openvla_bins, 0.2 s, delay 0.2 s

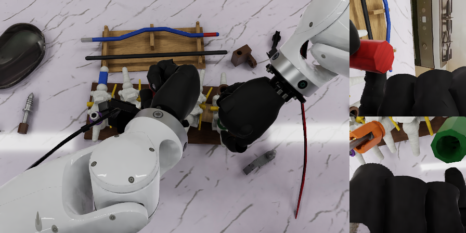R 115 12 616, 4 27 96, 88 -46 9, 43, tips -26 -113 211, -14 -166 206, -24 -125 103, -9 -127 94, 10 -120 89. L -36 -54 583, -47 -14 87, 66 -71 24, 20, tips -1 146 194, 2 164 186, -15 136 94, 0 135 82, 16 127 79. Camera 700, -2 -35 -93

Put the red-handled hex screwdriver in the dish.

128 128 128 128 128 128 122 128 128 128 128 128 128 128 128 128 128 128 128 128 128 128 129 128 128 128 138 156 2 128 128 128 128 128 128 128 128 128 128 128 128 128 128 128
